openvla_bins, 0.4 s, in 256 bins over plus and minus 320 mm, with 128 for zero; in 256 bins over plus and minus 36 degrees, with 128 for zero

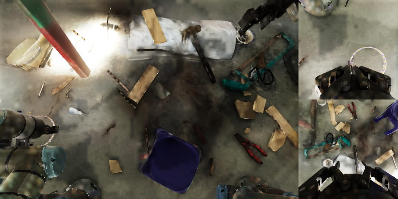R 347 -239 566, -1 27 96, -94 34 -10, 76. L -409 135 703, -1 27 96, -100 1 -1, 2. Camera 770, 0 -27 -96

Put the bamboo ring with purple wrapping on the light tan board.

128 128 128 128 128 128 223 128 128 127 128 128 128 1
